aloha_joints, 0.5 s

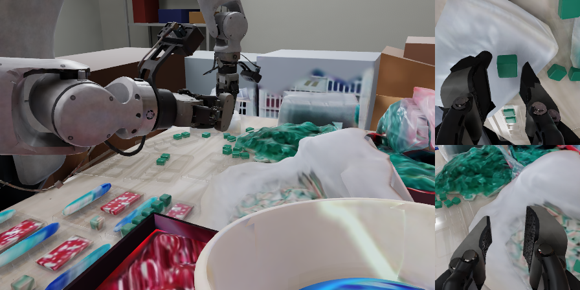R joints -65 -49 50 -95 -51 -25 4, 460 -44 201, 51 84 -17, 85 -52 -2, 30. L joints 150 49 -87 -89 -97 11 -16, 328 459 65, 0 0 -100, 76 -65 0, 24. Camera 627 -610 352, -28 90 -34, 96 30 -1
[2.617, 0.863, -1.526, -1.561, -1.690, 0.199, -0.284, 0.20, -1.140, -0.859, 0.871, -1.667, -0.889, -0.437, 0.068, 0.25]

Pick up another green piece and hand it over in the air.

[2.591, 0.923, -1.567, -1.628, -1.708, 0.233, -0.240, 0.19, -1.140, -0.859, 0.871, -1.667, -0.889, -0.437, 0.068, 0.26]
